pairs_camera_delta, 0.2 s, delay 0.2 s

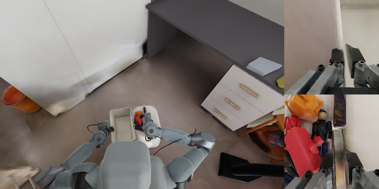R 29 215 1239, -8 -1 100, 99 -12 8, 15. L -253 274 1273, 10 -3 99, 98 -17 -10, 7. Camera 1542, 1 -49 -87

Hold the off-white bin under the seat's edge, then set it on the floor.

R: position x=-12 y=+0 z=+0 rotation rx=+0.2 ry=+0.2 rz=-0.3 grip=-15 | L: position x=+0 y=+0 z=+0 grip=-7
